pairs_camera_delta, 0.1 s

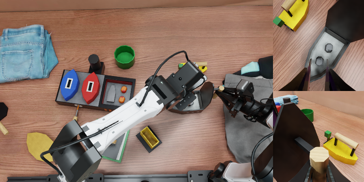R 293 0 808, -75 -50 43, 64 -73 26, 17. L 159 5 782, 39 0 92, 62 74 -26, 28. Camera 893, 0 -34 -94

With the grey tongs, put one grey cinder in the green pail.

R: position x=+0 y=+0 z=+0 rotation rx=+0.1 ry=+0.0 rz=+0.0 grip=-17 | L: position x=+2 y=+0 z=+6 rotation rx=-0.2 ry=-0.2 rz=+0.1 grip=-2
